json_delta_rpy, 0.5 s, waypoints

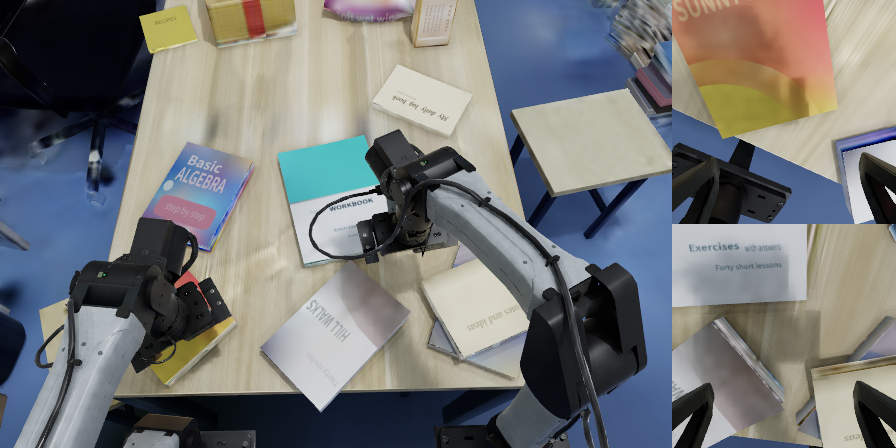R 305 -100 116, 10 2 -100, 20 -98 0, 98. L 170 237 125, 10 3 -99, 52 -85 3, 98. Camera -35 9 842, 47 0 -88, -2 -100 -1

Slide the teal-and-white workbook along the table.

{"right": {"position": {"x": 6.2, "y": 47.9, "z": -46.3}, "rotation": {"roll": -0.6, "pitch": 3.7, "yaw": 1.1}}, "left": {"position": {"x": -22.4, "y": -13.9, "z": -40.7}, "rotation": {"roll": -1.2, "pitch": 3.5, "yaw": 9.4}}}
